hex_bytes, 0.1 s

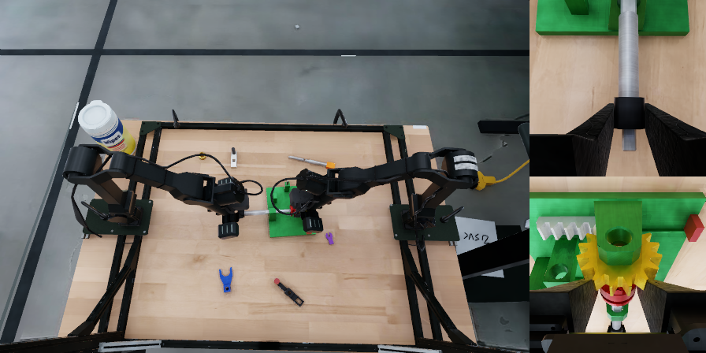R 102 964 311, -51 86 -6, 8 -2 -100, 38. L -82 960 298, 46 89 2, 7 -1 -100, 22. Camera 1021, 0 91 41, 100 0 0

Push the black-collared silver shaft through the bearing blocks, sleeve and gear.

800800800800800800904839800825800800800CA4
